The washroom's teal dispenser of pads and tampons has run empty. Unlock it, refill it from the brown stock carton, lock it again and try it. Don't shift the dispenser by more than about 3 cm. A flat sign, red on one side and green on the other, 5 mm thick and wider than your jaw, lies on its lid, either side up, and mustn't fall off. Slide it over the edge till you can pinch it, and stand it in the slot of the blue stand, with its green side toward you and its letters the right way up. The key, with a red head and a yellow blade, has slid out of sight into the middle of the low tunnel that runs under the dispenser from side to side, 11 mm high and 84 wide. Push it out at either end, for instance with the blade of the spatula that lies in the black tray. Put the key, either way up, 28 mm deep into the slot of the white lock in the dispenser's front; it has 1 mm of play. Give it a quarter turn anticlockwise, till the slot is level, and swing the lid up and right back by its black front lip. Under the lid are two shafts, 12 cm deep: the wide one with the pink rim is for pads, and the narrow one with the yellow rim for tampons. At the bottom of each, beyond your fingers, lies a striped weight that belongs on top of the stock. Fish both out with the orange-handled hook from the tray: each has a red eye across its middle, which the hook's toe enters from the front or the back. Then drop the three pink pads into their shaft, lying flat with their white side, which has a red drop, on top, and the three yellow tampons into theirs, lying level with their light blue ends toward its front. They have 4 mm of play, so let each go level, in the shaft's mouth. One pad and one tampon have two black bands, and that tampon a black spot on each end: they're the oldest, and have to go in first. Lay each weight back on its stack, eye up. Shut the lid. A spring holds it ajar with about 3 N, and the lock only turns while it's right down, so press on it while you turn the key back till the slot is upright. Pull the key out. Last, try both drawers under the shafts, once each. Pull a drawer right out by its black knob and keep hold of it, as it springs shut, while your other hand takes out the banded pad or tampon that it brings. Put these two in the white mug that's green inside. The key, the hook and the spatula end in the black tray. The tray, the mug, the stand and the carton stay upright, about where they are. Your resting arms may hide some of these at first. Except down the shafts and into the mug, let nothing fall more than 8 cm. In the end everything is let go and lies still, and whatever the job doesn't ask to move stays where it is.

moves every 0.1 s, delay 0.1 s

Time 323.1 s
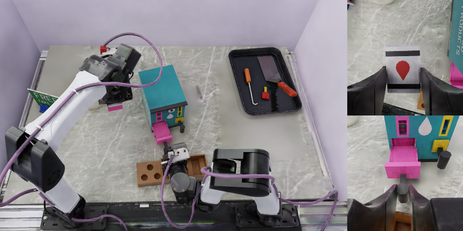C560 R501727349471508595596500529018 L455691376478585548595509528045

R486501537 L450515553483521494490
R488501534 L456525557489521492490
R490501530501499501490 L460530562493520490490
R492501524 L467534557497518491490
R494501519501500501490 L472534556500516492490
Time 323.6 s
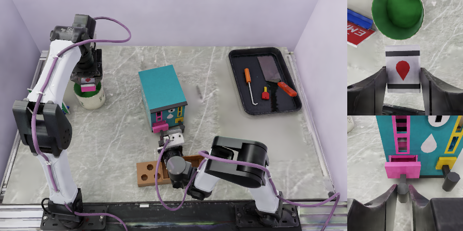C560 R498727360471508595596500530018 L431699396487594533598508516045

R496501514 L484525540502512494490
R498501511 L492513529504510495490
R498501508501500501525 L499502518505507496490
R498501507501500501525 L502495515505506496490
R500501504501501501523 L501495514505504496490
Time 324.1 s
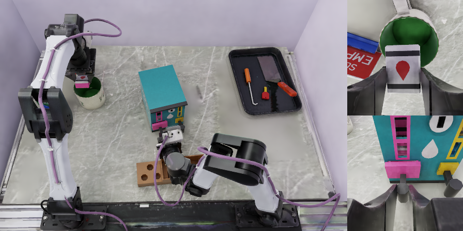C560 R497727363471508595596500530029 L424709406493595530600505508045

R501500500 L501496513505504496490
R507497490 L501499509503503496490
R514493480500501501500 L501500509503503497490
R529488478497499501500 L500500508503503497490
R539478482495497502500 L501500507502502498490
